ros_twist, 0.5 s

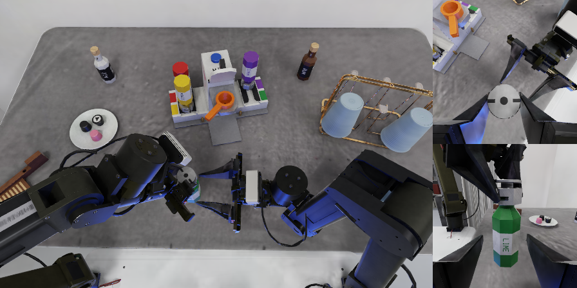R 193 37 128, 4 100 0, 100 -4 0, 58. L 196 69 189, 39 -48 -79, -77 -64 1, 39. Camera -1 -3 726, 46 2 -89, 2 -100 -1

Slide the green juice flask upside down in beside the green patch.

right_twist: {linear: {x: 0.001, y: 0.049, z: -0.002}, angular: {x: 0.00, y: 0.00, z: 0.00}}
right_gripper: {position: 0.054}
left_twist: {linear: {x: 0.000, y: 0.000, z: 0.000}, angular: {x: 0.00, y: 0.00, z: 0.00}}
left_gripper: {position: 0.000}
